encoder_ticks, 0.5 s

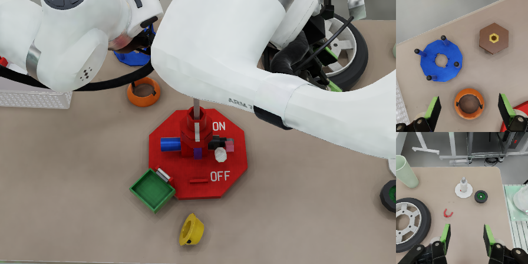R joints 27 0 21 -99 -28 66 138, 372 -188 318, -2 -69 -72, -100 3 0, 51. L joints -14 6 -12 -128 9 160 -12, 577 120 114, 41 -18 -89, -34 -94 3, 82. Camera -13 -8 861, 47 2 -88, 2 -100 -1
2359,2051,2290,926,1726,2802,3622,51,1891,2116,1912,596,2146,3868,1916,82

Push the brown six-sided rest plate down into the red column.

2358,2052,2291,926,1726,2802,3623,51,1819,2329,1938,806,2255,3900,1865,83
